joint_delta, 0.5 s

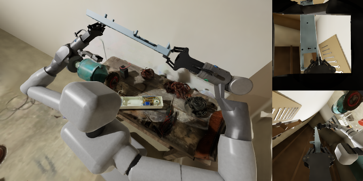R joints -66 118 97 -88 -95 21 -63, 366 -85 522, -6 99 9, -64 3 -77, 21. L joints -99 105 68 -125 17 -11 16, 350 242 555, 58 -61 53, 77 20 -61, 3. Camera -1 -209 791, 46 35 -82, 60 -80 0

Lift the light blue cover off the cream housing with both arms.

R492495512509366679566479 L525409549586697589715497
